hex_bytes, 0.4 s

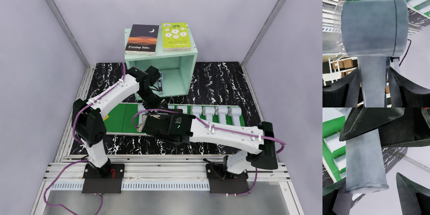R 57 617 314, -3 68 73, 7 -73 68, 59. L 11 646 329, 48 83 -27, 74 -22 63, 37. Camera 853, -1 86 51, 100 1 0

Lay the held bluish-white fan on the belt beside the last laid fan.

8308358EB81B825A065509CE69C77B83B97E957FFF
